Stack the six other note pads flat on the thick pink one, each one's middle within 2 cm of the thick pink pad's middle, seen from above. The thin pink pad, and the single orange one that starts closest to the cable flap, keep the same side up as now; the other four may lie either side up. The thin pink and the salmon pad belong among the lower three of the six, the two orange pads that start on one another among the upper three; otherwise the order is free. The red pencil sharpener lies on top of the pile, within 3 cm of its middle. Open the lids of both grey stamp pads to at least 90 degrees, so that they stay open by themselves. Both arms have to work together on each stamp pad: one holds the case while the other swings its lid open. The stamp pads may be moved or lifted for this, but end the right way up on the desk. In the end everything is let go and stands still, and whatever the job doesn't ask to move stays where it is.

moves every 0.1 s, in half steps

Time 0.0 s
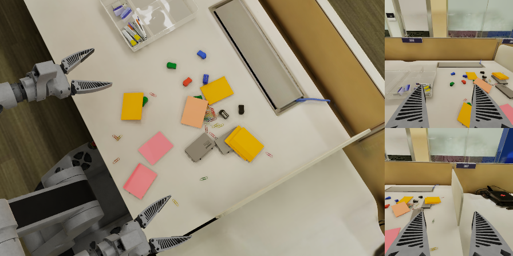C575 R492787259582538543546499411118e341735202 L430784374582537545548501412119e286731300

R503498520500488500500
R507498538500476500500
R511504556500466500500
R513512564499462502500
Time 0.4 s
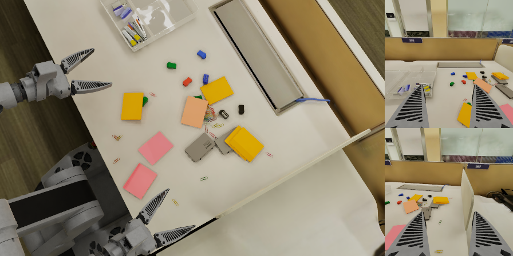C575 R493788267573539556561499421118e348743197 L430784374582537545548501412119e286731300

R512516566499460502500
R512516566499460502500
R508516561496460503500
R505516557494462503500
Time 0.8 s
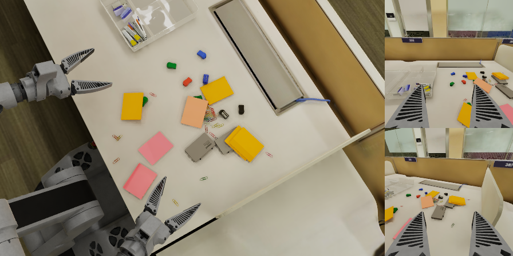C575 R493792279553542574581500441118e368758189 L430784374582537545548501412119e286731300

R503516554489462503500
R500516550489462503500
R499514547486462504500
R499514545485464503500
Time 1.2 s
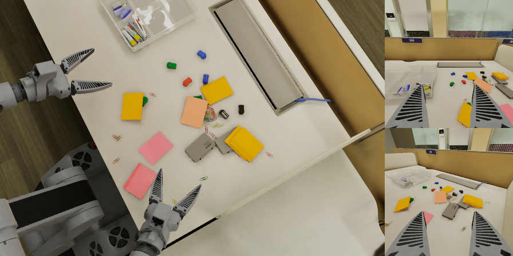C575 R491796289531550581594500465118e392765182 L430784374582537545548501412119e286731300

R495514543483464502500
R491516543482462504500
R493514539481464501500
R496512537480466499500
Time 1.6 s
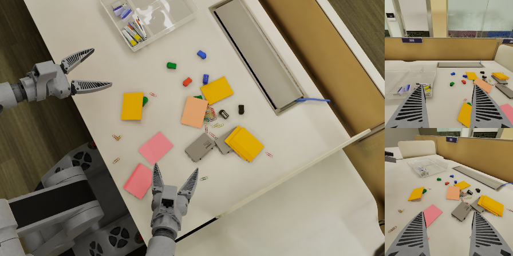C575 R487800298508560579599500490118e418764180 L430784374582537545548501412119e286731300

R492512536480466499500
R494510533479466498500
R497506530478468495500
R501502528477470492500
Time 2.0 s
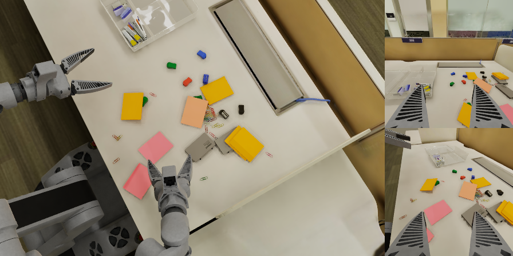C575 R481805305488571569599502515118e441759183 L430784374582537545548501412119e286731300

R501500528477470492500
R505498528476470489500
R510494528478472486500
R508490532479474484500
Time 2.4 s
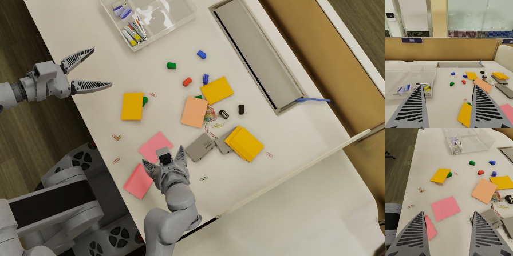C575 R475809308477583551593503536118e460753194 L430784374582537545548501412119e286731300

R501490532479474484500
R495490534480474482500e584450577
R494494533479474480500e578444578
R498492533479474480500
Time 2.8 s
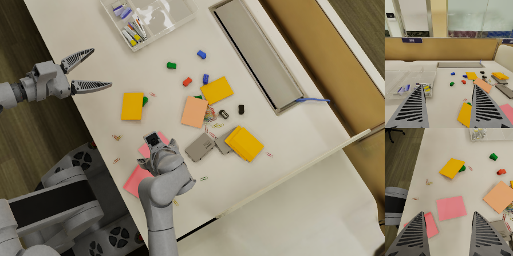C575 R470813312477592531584503554118e474746208 L430784374582537545548501412119e286731300

R499498536484478483500
R496506532490482485500
R493510521491486488500e529464547
R494510515493490492500e528460540
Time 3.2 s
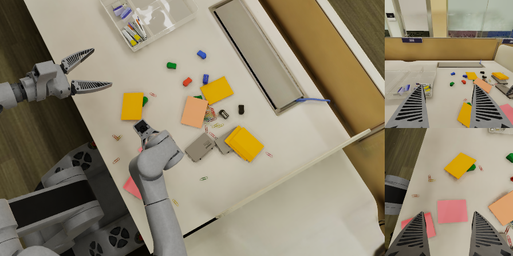C575 R467816316482596519577502564118e480741220 L430784374582537545548501412119e286731300

R508498515498494492500
R506502510498496495500
R502508505
R504510505e510480510
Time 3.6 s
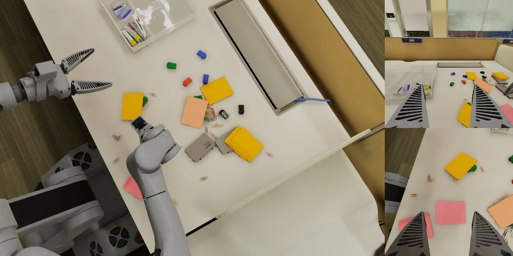C575 R466817317483597518575501566118e482738224 L430784374582537545548501412119e286731300

R504512505499500497500e513476509
R507504508
R502506508499498497500
R499506502
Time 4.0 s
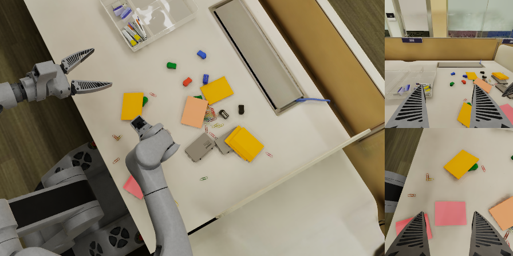C575 R467819318484597517575501566118e483735225 L430784374582537545548501412119e286731300

hold
R504500502e505488503
Re505488503
R505496503
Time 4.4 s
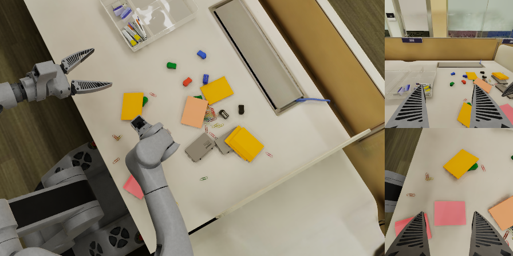C575 R467819318485597517575500566118e484734225 L430784374582537545548501412119e286731300

hold
hold
R503522504500498500493
R503544506499496502493
R499548506
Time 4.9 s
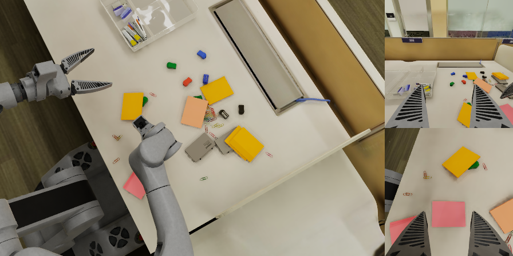C575 R468824319484597516574501567111e483735226 L430784374582537545548501412119e286731300

R495544504
R493534501
R494526499
R496518500
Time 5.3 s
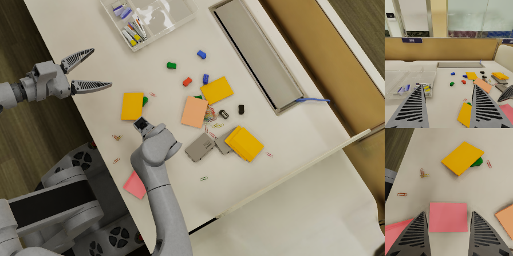C575 R467829319484597516574501568111e482738226 L430784374582537545548501412119e286731300

R496516498
R498512499
R498510499
R498508499
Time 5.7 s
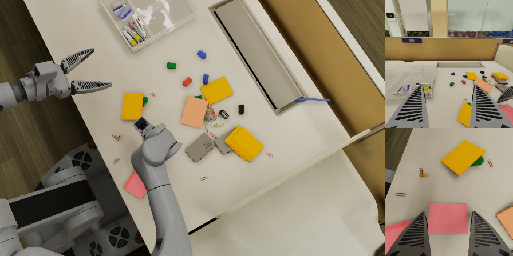C575 R467830320484597516574501568111e482739226 L430784374582537545548501412119e286731300

R496508498
R499508497
R499508497
R499506497500500500493
R499504497500500500493e504492500
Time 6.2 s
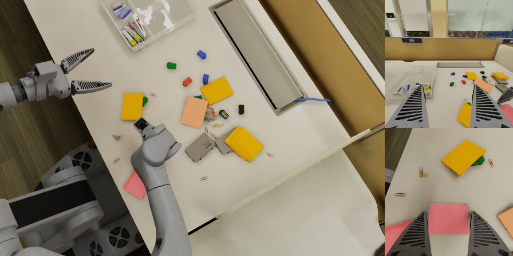C575 R467831319484597516574501568106e482739226 L430784374582537545548501412119e286731300

R499504497500500500486e504490500
R502498501501500498486
R500498500500500500486
R501498498500500500486
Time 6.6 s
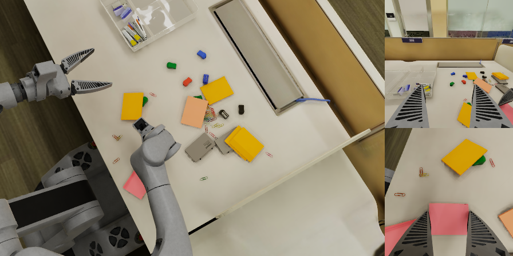C575 R467831320484597516573501568095e482738226 L430784374582537545548501412119e286731300

R501500498500502500493
R498502499500500500493
R498496499500500500493
R498490499
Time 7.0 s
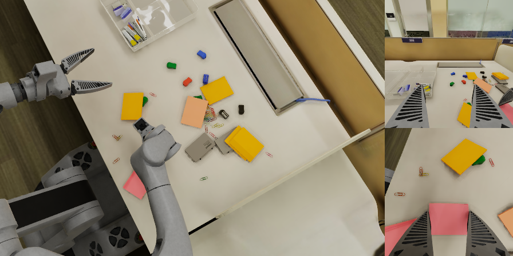C575 R467831319484597516574501568095e483737226 L430784374582537545548501412119e286731300

R498470499
R499452497
R497438489
R492434477
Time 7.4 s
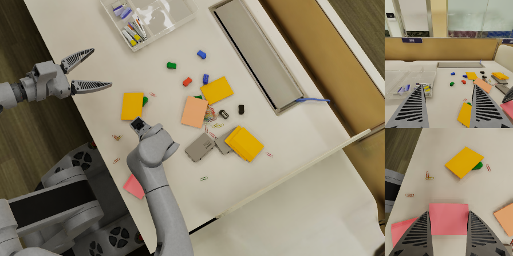C575 R465822317484597516573501568095e484734225 L430784374582537545548501412119e286731300

R496458482
R503484495
R502496501
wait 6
R490492481499494497490 L521500507
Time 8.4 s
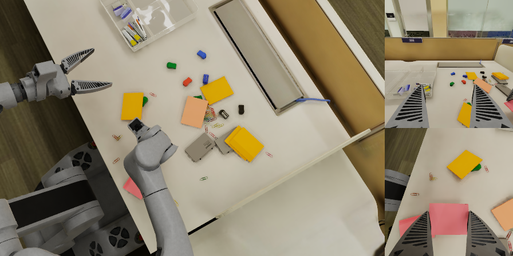C575 R465818315484597516573500568095e485732223 L431784374582537545548500412119e287733300

R481484463499490497490 L542500511
R478490445500484496490 L561502517502500496500
R477498438501482494490 L569508519503500495500
R472500435502480496490 L571516520
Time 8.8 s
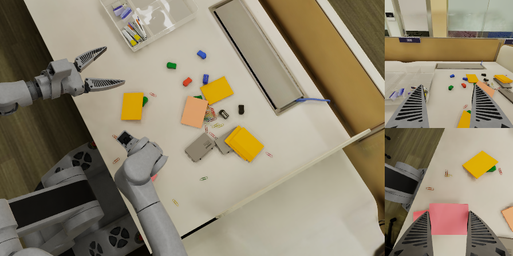C575 R459816305485598514565499576095e484728214 L442786377582536545548500412119e293747306

R472500435502480496490 L573518521504502497500
R473504436503482495490 L570522517504506497500
R471510436503482495490 L569528512502508496500
R481534456502486496490 L561540496500514500500
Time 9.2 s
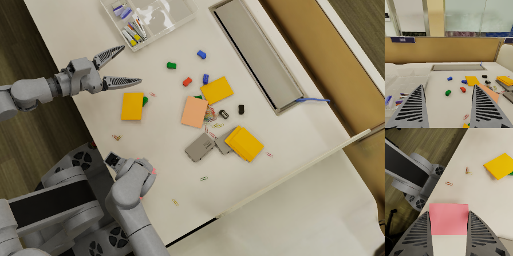C575 R453819292486598514555496583095e481726203 L454792379584534542544500410119e302760314

R492554477501492498490 L554550484498522504500
R496550491 L523554469497528510500
R494538494 L499552459496532516500
R496526498 L476546451496532520500
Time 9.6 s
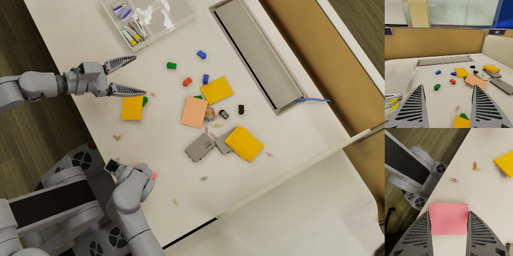C575 R452826290486598514553496584095e479728200 L458802373588542524526501403119e303761324

R496520498 L463540451496530520500
R498514499 L453530448498528521500
R498510499 L449530447498526524500
R498508499502498501526 L449532447498526524500
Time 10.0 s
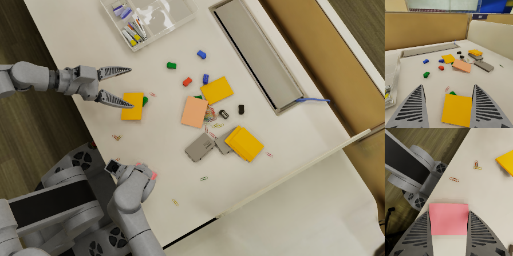C575 R452827290486598514553496585098e479729200 L449808363583555506507501400119e299756333

R498506499500500500526 L451536448499524522500
R499504497500500500518 L466548457499520518500
R498500499 L482554465500516516500
L493544480501510512500
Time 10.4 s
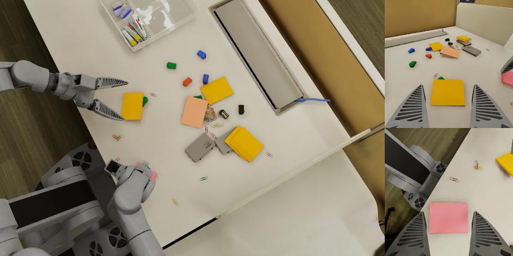C575 R452828290486598514553496585117e479728200 L443817355576565496494501400119e298753341

R498482499 L498518495503504504500
R498468499 L499504502
R504468502
R504474500
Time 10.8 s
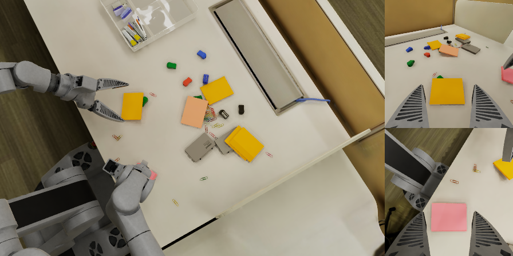C575 R452823290485598514553496585117e479727199 L443818355576565496493501400119e298753342

R503476499
R502478501
R502482501
R502484501
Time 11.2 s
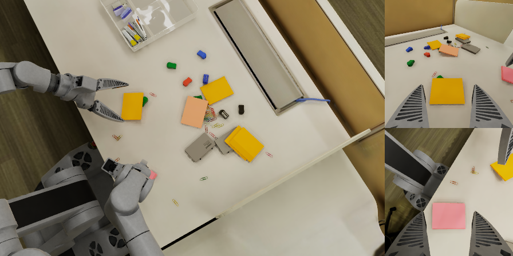C575 R452820290485598514553496585117e480726199 L443818355576565496493501400119e298753342

R503484499
R503484499
R502484501
R502490501
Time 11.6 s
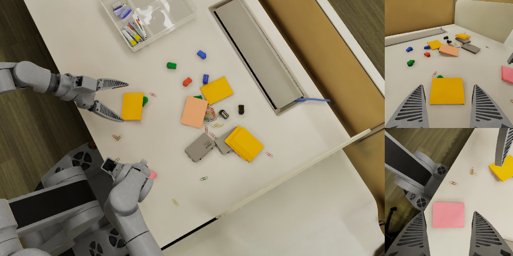C575 R452818290485598514553496585117e480725199 L443818355576565496493501400119e298753342

R502494501
R500496500e505488503
R500496500e505488503
R504496502
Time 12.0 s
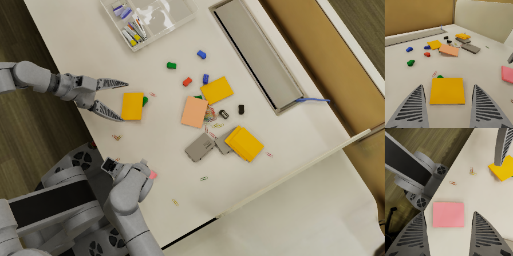C575 R452817290486598514553496585117e481723200 L443818355576565496493501400119e298753342

hold
hold
hold
hold
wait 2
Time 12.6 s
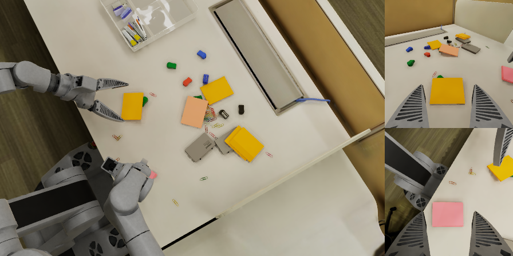C575 R452817290486598514553495585117e481723200 L443818355576565496493501400119e298753343

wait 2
L510520503497500501493
L520540506494500503493
L526540503
L526532498
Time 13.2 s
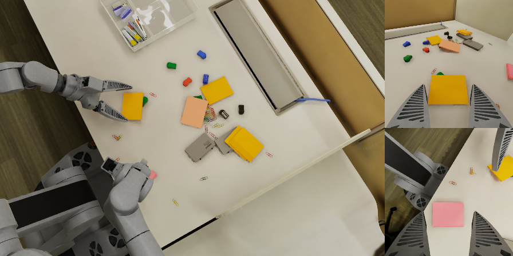C575 R452817290486598514553496585117e481723200 L445826356574567494493499400111e302756344

L519522499
L515514501
L512506499
L509504500
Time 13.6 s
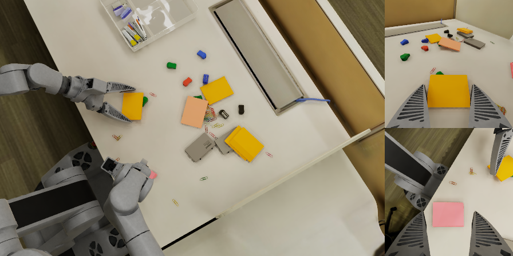C575 R452817290486598514553496585117e481723200 L447829356574567494493499400111e304758345

L507500499
L505500498
L504498497
L504498497
L504498497500502500493
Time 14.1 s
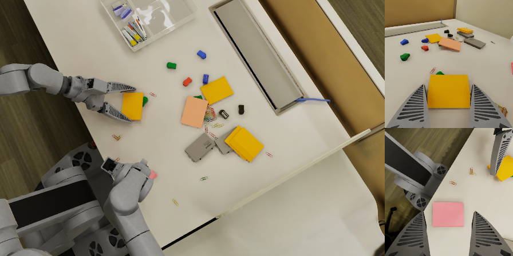C575 R452817290486598514553496585117e481723200 L448829356574567494493499400110e304758345

L504498497500502500493
L503498499500500500486
L501502498500500500486
L501500498500500500486
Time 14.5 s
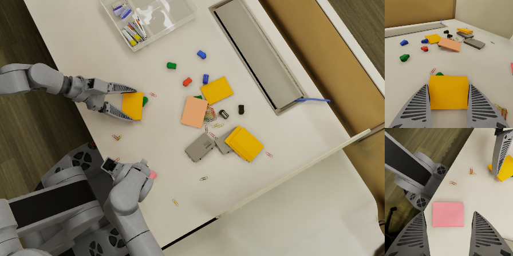C575 R452817290486598514553496585117e481723200 L448829356574567494493499400098e304758346

L501500498500500500486
L500500500500500500493
L500500500500500500493
L500496500500500500493
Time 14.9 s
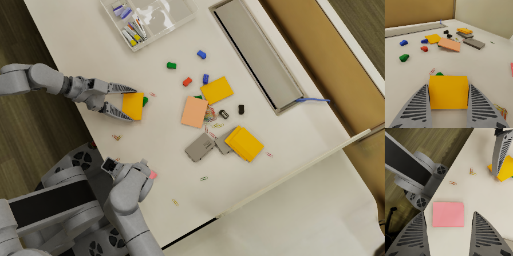C575 R452817290486598514553496585117e481723200 L448829355574567494493499400098e304758346

L500490500
L501470498
L502452496
L503438481
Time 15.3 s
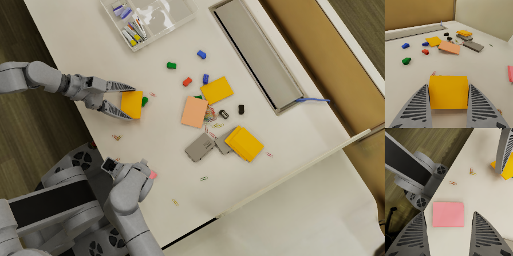C575 R452817290486598514553496585117e481723200 L448823355574567494493499400098e304758346

L505434469
L505456478
L504482493
L501496498
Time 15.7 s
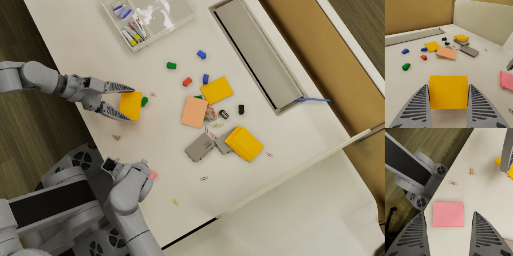C575 R452817290486598514553496585117e481723200 L448816352574567494493499400098e305758346

L502496496
L501498498
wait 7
R516492513503508506493
R530484528507514513493
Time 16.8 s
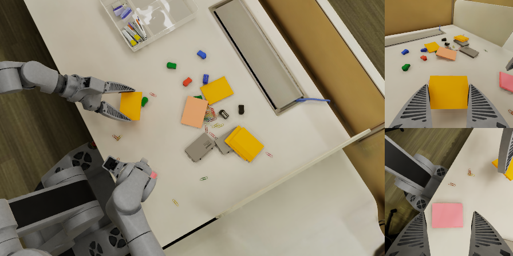C575 R453816292483597516555496583113e480723199 L449816352574566494493499400098e305758346

R552488539512520516486
R555496541515524519489
R559500543515526519494
R559502543515526519500
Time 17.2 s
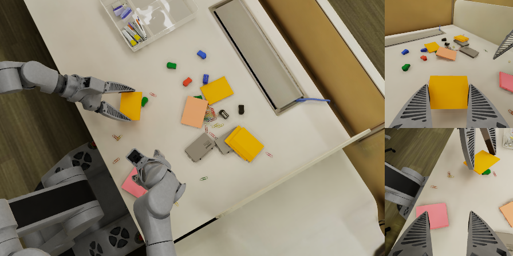C575 R463814301474592529568496573100e478724195 L449816352574566494493499400098e305758346

R558502545515526519500
R559502546516528517500
R559500547515528515500 L502492479499512502490
R557502546515530515500 L505486457500522504490
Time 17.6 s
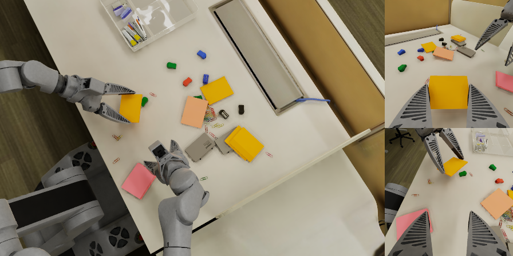C575 R474813312471585545581497559100e477726194 L448815349573567490488498401098e306758349

R556500548514532512500e490528501 L508488443503532506490
R551502548513532509500e490530501 L509492432504540505490
R543512543510534510500 L509498432506542506490
R547510543510536510500 L510500435506540506490
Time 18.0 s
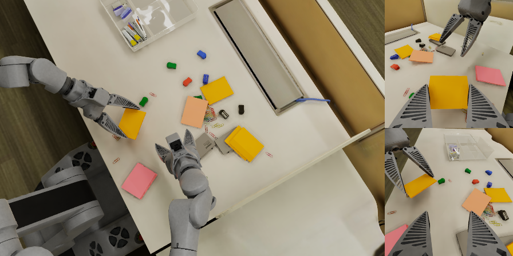C575 R485811323477577559592498538100e476731195 L449814334565570472462498407098e314755363

R551504545510538507500 L511498438506540506490
R548504546509540505500 L512500440508540507490
R542504545507540504500 L512498443509538505490
R534506543504538505500 L514496449510538503490
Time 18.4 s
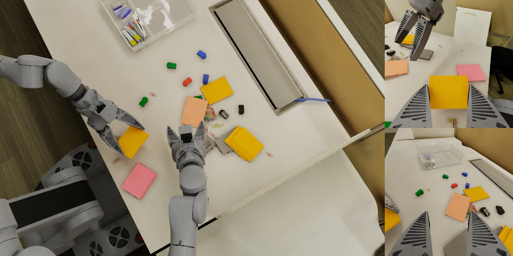C575 R495810334494572569599499510100e476734198 L450815318552574457438498422098e329753377

R524506540498538504500 L515496447510540503490e602470568
R516504538494538503500 L520494450510538503490e612470562
R505508537489534503500e504544564 L525490457512538499490
R503514536486534504500e501552578 L526490455510538499490
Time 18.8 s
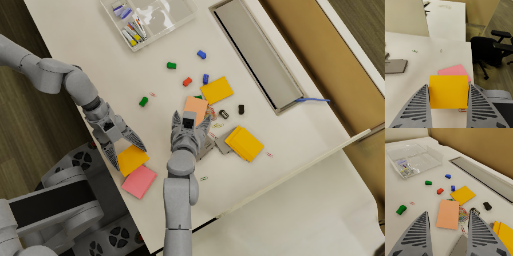C575 R501809342512574566598499482100e477740207 L449816304534577446418497443098e350749387

R495546531488526505500 L531488455511538497490
R495558534491516504500 L532486449511538497490
R497540519495508504500 L533492447509538496490
R493520505 L534502446509538496490
